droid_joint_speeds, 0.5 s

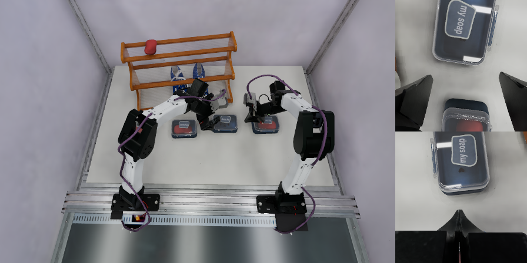R joints 1 111 77 -47 -52 -77, 372 -181 69, 7 79 -61, 99 -11 -3, 0. L joints -34 117 90 -32 28 37, 369 -11 75, 12 -64 -75, -98 -20 1, 94. Camera -163 29 960, 47 2 -88, 2 -100 -1

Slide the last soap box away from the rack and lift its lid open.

[0.02, 0.09, 0.14, -0.06, 0.03, -0.08, 1.00, 0.00, 0.00, 0.00, 0.00, 0.00, 0.00, 0.00]
